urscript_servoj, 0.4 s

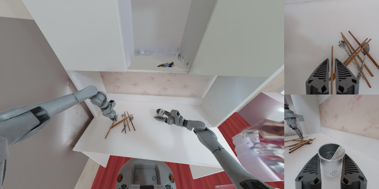R joints -60 -25 -3 -86 10 -1 44, 547 -131 56, 63 68 -37, 73 -68 1, 101. L joints 3 58 61 -88 -105 66 36, 506 299 21, 16 -4 -99, -22 -98 1, 26. Base. Camera 55 23 699, 78 1 -63, 0 -100 -1
servoj([-1.0402, -0.4448, -0.0476, -1.4993, 0.1690, -0.0096, 0.7765]) # right
rq_move(41) # right
servoj([0.0484, 1.0126, 1.0708, -1.5401, -1.8391, 1.1583, 0.6288]) # left
rq_move(200) # left
set_base([0.000, 0.000, 0.0000])

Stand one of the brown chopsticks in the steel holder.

rq_move(52) # right
servoj([0.0455, 1.0070, 1.0694, -1.5345, -1.8424, 1.1620, 0.6387]) # left
rq_move(199) # left
